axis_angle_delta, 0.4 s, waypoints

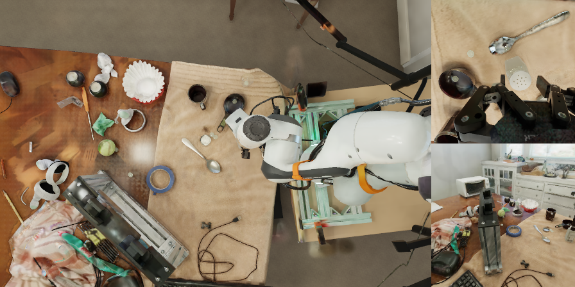R 291 -108 107, 0 0 -100, 17 98 0, 61. Camera 401 -13 1252, 0 -8 -100, -100 9 -1

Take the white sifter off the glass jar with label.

position: 0.0 0.0 -0.1; gripper: 5.7
